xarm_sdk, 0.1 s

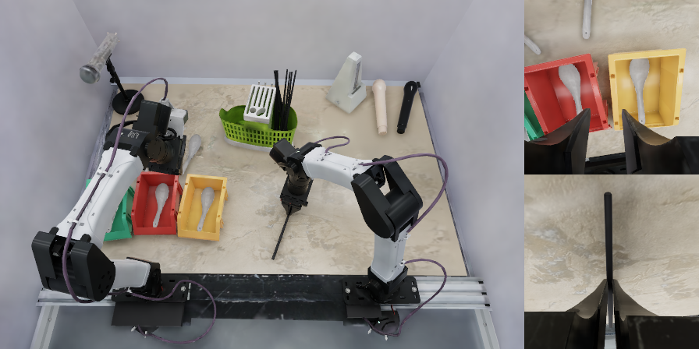R 231 -75 28, 0 1 -100, -34 -94 -2, 6. L 281 246 189, 44 -9 -89, -18 -98 1, 30. Camera -152 11 975, 47 0 -88, 1 -100 0
right.set_servo_cartesian([231.3, -74.8, 27.8, -179.1, 0.0, -19.7])
right.set_gripper_position(55)
left.set_servo_cartesian([281.1, 246.3, 188.6, 179.5, -26.9, -10.0])
left.set_gripper_position(301)

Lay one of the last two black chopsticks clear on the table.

right.set_servo_cartesian([228.3, -78.6, 20.4, -179.8, -0.1, -20.0])
right.set_gripper_position(0)
left.set_gripper_position(305)
